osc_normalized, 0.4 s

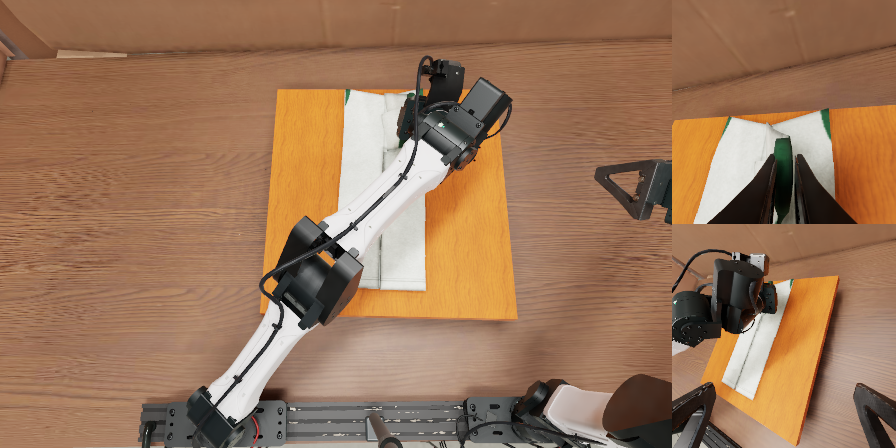R 291 -310 336, 58 53 -62, 25 -84 -48, 97. L 520 -84 152, 78 22 -59, 3 -95 -32, 11. Camera 45 32 888, 33 3 -94, -2 -100 -4

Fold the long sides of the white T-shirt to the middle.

[0.000, 0.000, 0.000, 0.000, 0.000, 0.000, -1.00, 0.006, 0.002, 0.003, -0.005, 0.004, 0.009, 0.31]
